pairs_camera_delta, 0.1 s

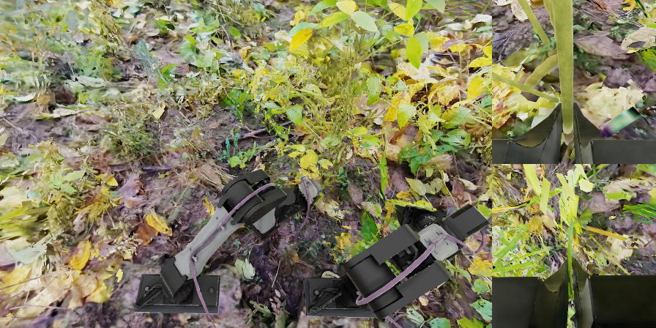R 448 128 845, 20 -23 95, -14 96 26, 3. L 245 109 995, 85 -37 37, 51 73 -46, 9. Camera 981, -2 -54 -84

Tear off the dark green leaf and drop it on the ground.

R: position x=+20 y=+21 z=+31 rotation rx=-8.0 ry=+0.3 rz=+0.7 grip=-3 | L: grip=-9
